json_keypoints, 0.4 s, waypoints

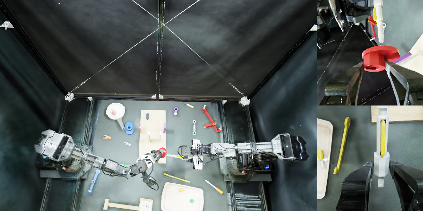R 14 -164 112, -1 49 -87, 100 0 -1, 22. L 22 -20 205, 49 -76 -43, -4 47 -88, 34. Camera -218 11 1249, 43 -1 -90, 2 -100 2
{"right": {"points": [15.2, -222.2, 216.4, -6.7, -163.8, 111.8, 35.1, -163.8, 111.4]}, "left": {"points": [-36.8, 70.6, 257.0, 21.1, -7.5, 181.7, 23.3, -32.9, 229.0]}}

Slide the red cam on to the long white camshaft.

{"right": {"points": [15.1, -222.2, 216.6, 4.1, -163.7, 111.9, 24.1, -163.7, 111.7]}, "left": {"points": [-31.8, 68.4, 243.7, 27.8, -16.3, 182.3, 28.0, -26.3, 199.6]}}
